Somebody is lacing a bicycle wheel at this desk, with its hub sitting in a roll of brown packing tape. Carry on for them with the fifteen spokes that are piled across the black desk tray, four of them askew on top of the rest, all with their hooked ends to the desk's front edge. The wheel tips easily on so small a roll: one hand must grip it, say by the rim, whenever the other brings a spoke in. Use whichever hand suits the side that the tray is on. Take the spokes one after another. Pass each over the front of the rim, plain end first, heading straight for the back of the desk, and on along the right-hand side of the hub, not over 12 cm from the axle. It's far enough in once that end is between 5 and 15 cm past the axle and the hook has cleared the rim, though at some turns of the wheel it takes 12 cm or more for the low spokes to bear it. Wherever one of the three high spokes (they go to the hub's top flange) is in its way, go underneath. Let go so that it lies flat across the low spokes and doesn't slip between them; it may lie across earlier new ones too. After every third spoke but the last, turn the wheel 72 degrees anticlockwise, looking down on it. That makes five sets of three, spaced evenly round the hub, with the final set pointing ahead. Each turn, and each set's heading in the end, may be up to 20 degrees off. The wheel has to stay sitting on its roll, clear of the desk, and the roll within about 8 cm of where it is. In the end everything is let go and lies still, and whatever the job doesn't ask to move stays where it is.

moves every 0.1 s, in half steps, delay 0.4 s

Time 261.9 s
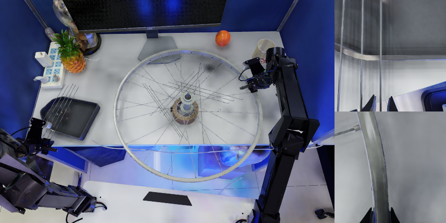C566 R585711372489596527594501535013 L378715312515586548596499472011

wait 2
L500484500
L500468500
L509446493
L520434484
L519456486
L509484493
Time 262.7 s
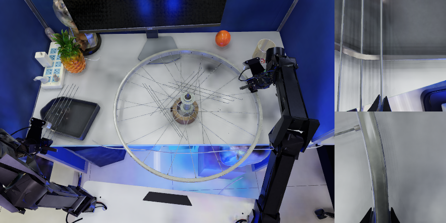C566 R585711372489596527594501535013 L378714312515587548596498472001

L504498498
hold
hold
hold
hold
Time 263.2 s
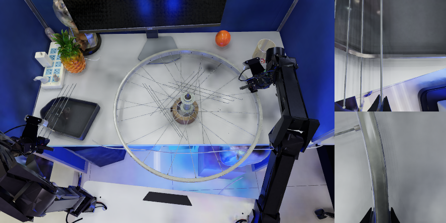C566 R585711372489596527594501535013 L380705310515587548596498473001

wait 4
L528490497502498498500
L557482490500496496500
L555484490499496494500
L557488488497492492500
L565488485497492492500
L573484482495490490500
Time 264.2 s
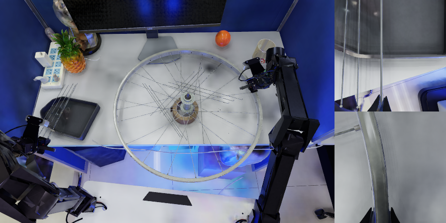C566 R585711372489596527594501535013 L383704310515586548596499472001

L549492485495492492500
L549494483495492492500
L560490482495492494500
L570486479495490492500
L547492485493490493500
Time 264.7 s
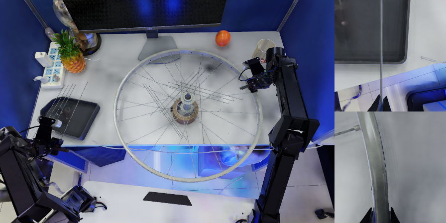C566 R585711372489596527594501535013 L398699307517585549597495475001

L545494483493490493500
L556490482493490495500
L568484477495490492500
L543492484495488494500
L540494482493488495500
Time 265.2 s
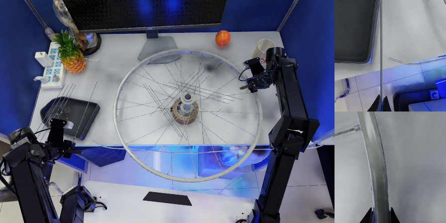C566 R585711372489596527594501535013 L412695304519585549597491479001

L552490481493488495500
L562484478495488492500
L539488486495486494500
L537488486495484494500
L548484481497486494500
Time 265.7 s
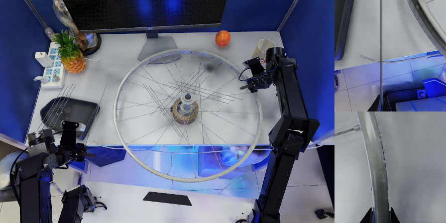C566 R585711372489596527594501535013 L426691299521585548597486481001

L558480478499484494500
L535486490500482496500
L533486491500480496500
L546484481499484494500
L558480476499484492500
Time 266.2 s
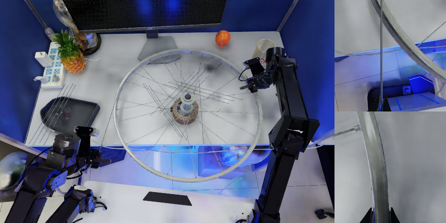C566 R585711372489596527594501535013 L441687293525585546597481482001

L537486490501482494500
L537486488501482494500
L548482477501486494500
L557480472501486492500
L537486486503484494500
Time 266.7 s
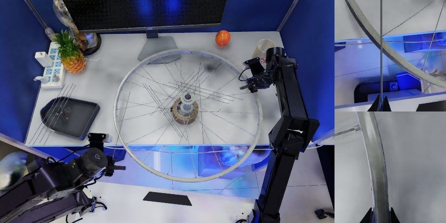C566 R585711372489596527594501535013 L453684286527585544596476487001

L536486482503486492500
L547484471503488492500
L557482464503488490500
L538490480503488492500
L538490478505490491500
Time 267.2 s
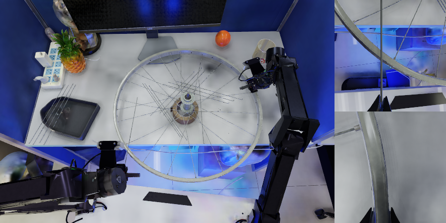C566 R585711372489596527594501535013 L464681279528585543596472493001

L549488469505490489500
L558490460505490489500
L542490478505490489500
L542492476505492489500
L549492467505494489500
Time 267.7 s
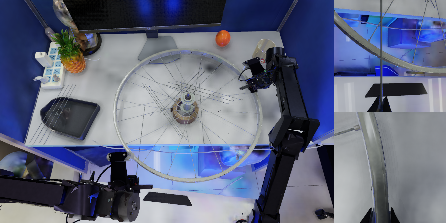C566 R585711372489596527594501535013 L475679270531585543594467497001

L558496456505494487500
L543494473505492489500
L543496471505492489500
L548498463505494489500
L555502452505494487500
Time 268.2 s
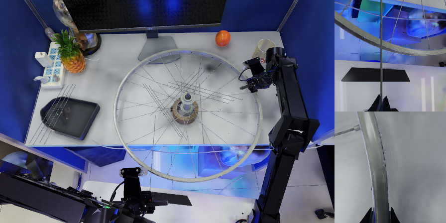C566 R585711372489596527594501535013 L487678259534584543593463499001

L541498470505494489500
L539500470507494489500
L546502461507496489500
L553506450507496489500
L539502468505496489500
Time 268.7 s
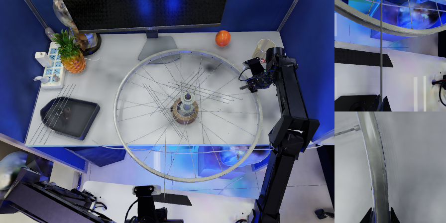C566 R585711372489596527594501535013 L497680249537582543591458502001

L539504470507496489500
L546504459507496489500
L551510448507496489500
L535506466505496489500
L535506468507496489500
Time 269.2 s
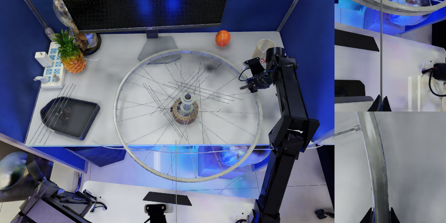C566 R585711372489596527594501535013 L506682238540580545589454503001

L544506459507496489500
L549514449507498489500
L533508466507498491500
L535506468507498489500
L542506459507496489500
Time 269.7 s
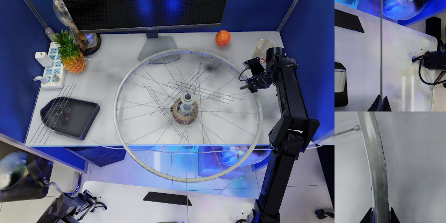C566 R585711372489596527594501535013 L516685227543578546586450504001

L547514449509496489500
L531508467507498493500
L533506470507498493500
L545508465507498491500
L552518456509498491500
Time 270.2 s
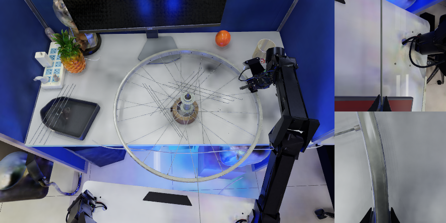C566 R585711372489596527594501535013 L525689215546576546584446504001

L531510473510498495500
L515500525508498503500
L511496567505498510500
L514498581503500512500
L512494577503502512500
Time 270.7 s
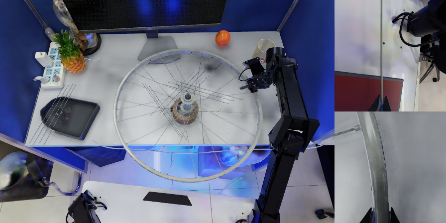C566 R585711372489596527594501535013 L535693204549574547582443504001

L503494572503504514500
L500494574502504516500
L499492550503502510500
L499494552503502510500
L496496561504504516500
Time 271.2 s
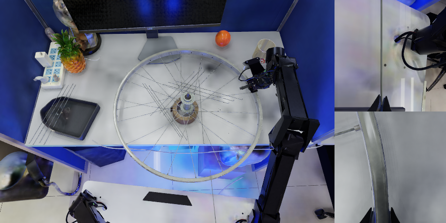C566 R585711372489596527594501535013 L537695218540578548588452504001

L498494581502502520500
L498494559503502514500
L497492551503504512500
L496492559504504516500
L496492581502502520500
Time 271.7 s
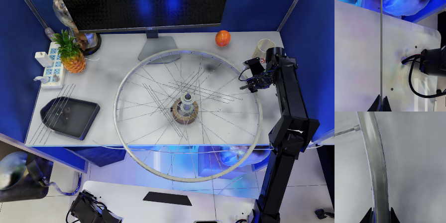C566 R585711372489596527594501535013 L537695232530584546593464504001

L496494559503502514500
L495502551503504514500
L496504559504504518500
L498504581504502520500
L496504559505502514500
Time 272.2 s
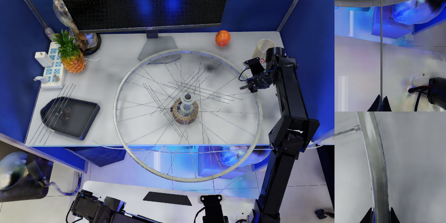C566 R585711372489596527594501535013 L537694247520587544597476504001

L495504551503504512500
L498504559503504512500
L496504583503502514500
L496504559505502512500
L497506551505504510500
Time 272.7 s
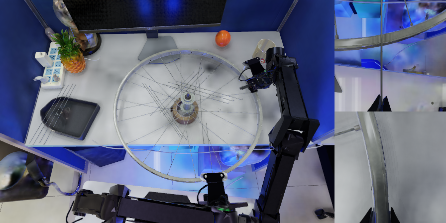C566 R585711372489596527594501535013 L536695260511590543599487503001

L498508559505504510500
L496510581505502510500
L498506559507500505500
L501506552507502505500
L504508560507504505500
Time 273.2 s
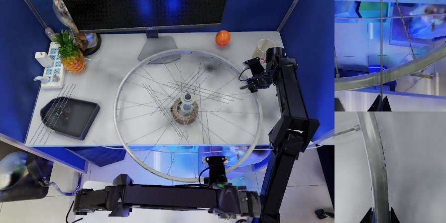C566 R585711372489596527594501535013 L536696273505591542600494502001

L498512583507502507500
L498508561507500505500
L499508552506502503500
L502508554508504503500
L500510562508502503500
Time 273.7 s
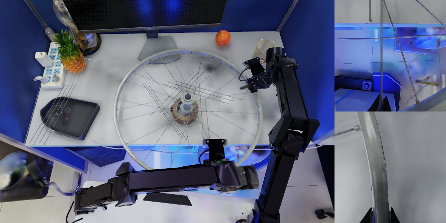C566 R585711372489596527594501535013 L536698288501591542600499502001

L500508558508500503500
L502504538508500503500
L501506528508502503500
L501510526506500501500
L499512526506500501500
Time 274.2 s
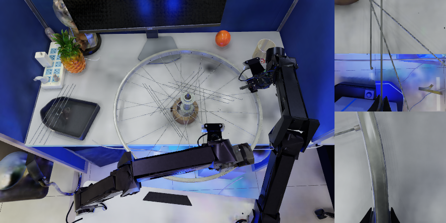C566 R585711372489596527594501535013 L535701301499591542600501502001

L498512524506500501500
L500510520506500503500
L500508520506500501500
L498510518506500501500
L498508518508500501500
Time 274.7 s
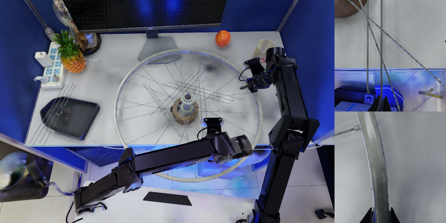C566 R585711372489596527594501535013 L535703307499590543600501501001

L499500514506500501500
L499496508
L499496506
L498498504
L498498504
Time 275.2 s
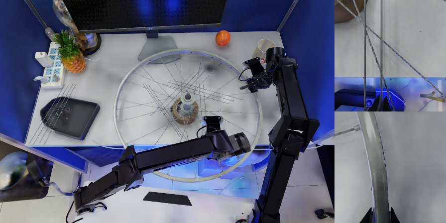C566 R585711372489596527594501535013 L535706309498590544600501501001

L497500506
L497500506
L498500504
hold
hold
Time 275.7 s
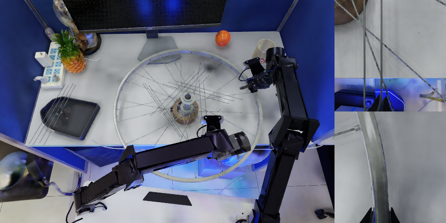C566 R585711372489596527594501535013 L536705310499590544600501500001

hold
hold
L500500500500500500514
L500500500500500500510
L500500500500500500506
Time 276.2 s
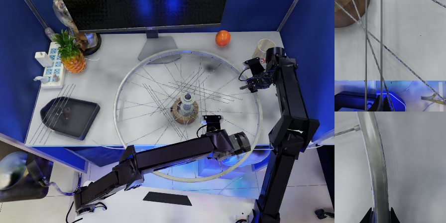C566 R585711372489596527594501535013 L535706310498589546600502501001

hold
hold
hold
L495466490501500494500
L490434481501500490500
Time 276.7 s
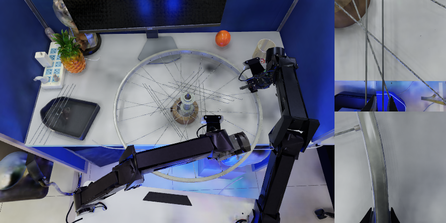C566 R585711372489596527594501535013 L535705310498589546600502501011

L466430481501500488500
L442450486501502492500
L435466491
L464478498
L460488500500504496500
L442498500
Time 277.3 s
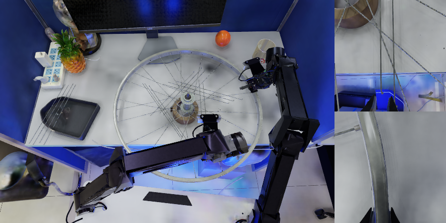C566 R585711372489596527594501535013 L530696307501588547600499500011

L430494501500504498500
L456492501
L454496499500504498500
L441500498500506500500
L430496501
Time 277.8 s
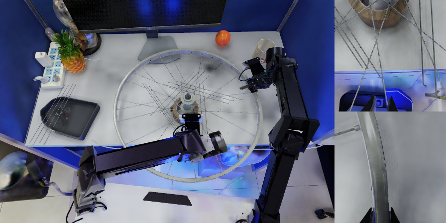C566 R585711372489596527594501535013 L515693307502588547600499499011

L454496501
L454498499500506498500
L441500498498506498500
L430498499500506500500
L454498501
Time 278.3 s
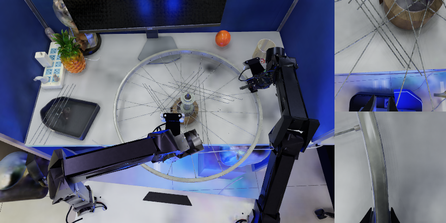C566 R585711372489596527594501535013 L500692307502588548600500496011

L454500499
L442500500498506500500
L430498499498506500500
L451500497500506500500
L453502497500506500500
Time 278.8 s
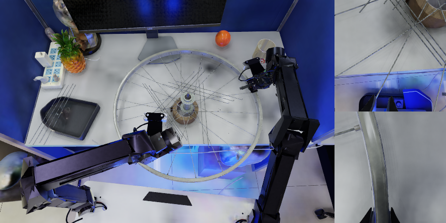C566 R585711372489596527594501535013 L486692307502588548600501494011

L442502500498506500500
L430500501500506500500
L453502497500506500500
L453502497498508500500
L441504498498508500500
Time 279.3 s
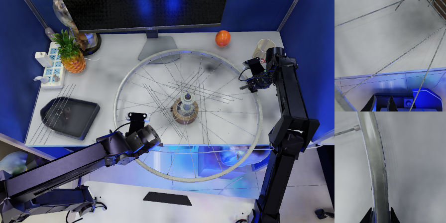C566 R585711372489596527594501535013 L471692307503588548600502491011

L432502499500508500500
L453504497498508500500
L455504497498508500500
L443506498498508500500
L432504499498508502500
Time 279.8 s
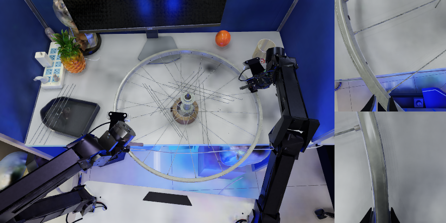C566 R585711372489596527594501535013 L455691308503587549599503489011

L455504497498510502500
L457506496498510500500
L445508498500510498500
L434506499500510500500
L460504500500512500500
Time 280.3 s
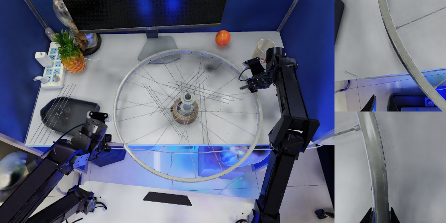C566 R585711372489596527594501535013 L438691308502587549599505487011

L460504502500512500500
L448508501502512498500
L436508503502512500500
L462504504504514498500
L463504508504514500500
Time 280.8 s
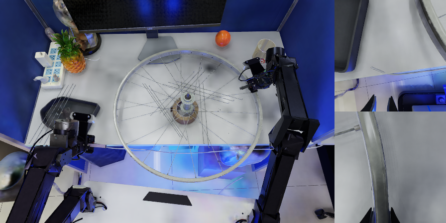C566 R585711372489596527594501535013 L425692307502587548599506486011

L449506509506512497500
L435506511506512499500
L457498512508512499500
L457500512508512501500
L445506512508512499500
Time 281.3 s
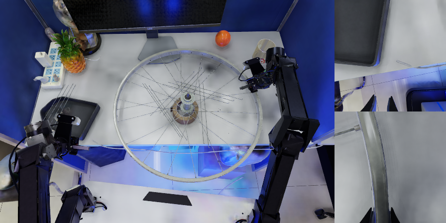C566 R585711372489596527594501535013 L410695306502588547598506483011

L433510513508512501500
L455504515510510501500
L457508514510510501500
L447514514510510499500
L441518512508510501500
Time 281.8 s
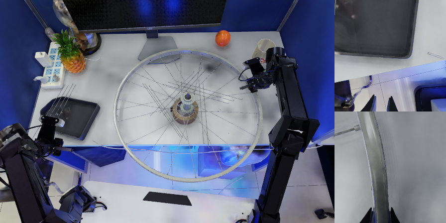C566 R585711372489596527594501535013 L395698306504589546598506480011

L455510513510508501500
L467510513510508501500
L473512513508506499500
L477512512508506499500
L483508512510504499500
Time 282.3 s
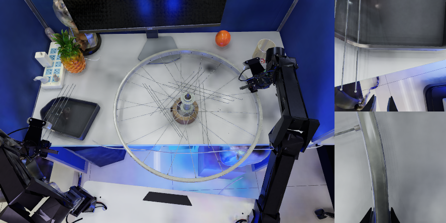C566 R585711372489596527594501535013 L382703306505588547597508476011

L487504511510504499500
L489504513508504499500
L491504511508504497500
L491502511508504499500
L491502511508504499500
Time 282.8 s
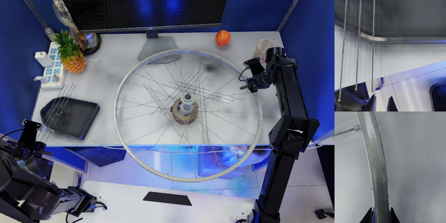C566 R585711372489596527594501535013 L376707306505588548596509474011

L493500513508504499500
L497498512508502497500
L501494512508502497500
L503494512508502497500
L503494512508502497500
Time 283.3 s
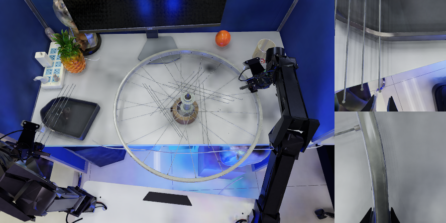C566 R585711372489596527594501535013 L373709306505588548596509473011

L503494510508502497500
L503496508506502499500
L500498504
hold
hold
